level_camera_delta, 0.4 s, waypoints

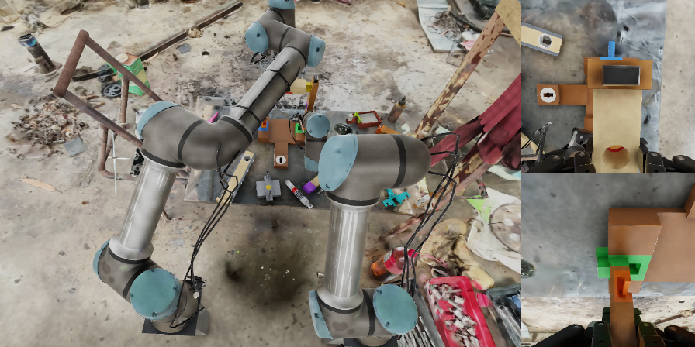R 216 911 868, 4 67 75, -100 -1 6, 23. L 117 744 877, 16 99 -1, 5 0 100, 45. Camera 1015, 2 84 54, 100 -2 0

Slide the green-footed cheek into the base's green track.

R496500500500500500477 L500500500499501500460
